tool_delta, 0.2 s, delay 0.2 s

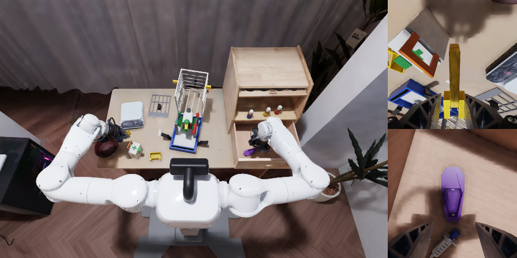R 384 1187 532, 0 100 0, -39 0 92, 49. L -364 1122 577, 50 83 26, -59 10 80, 22. Camera 1274, 1 88 48, 100 -1 0

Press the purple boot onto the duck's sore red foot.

R500499500500500500500 L592536496510527549478
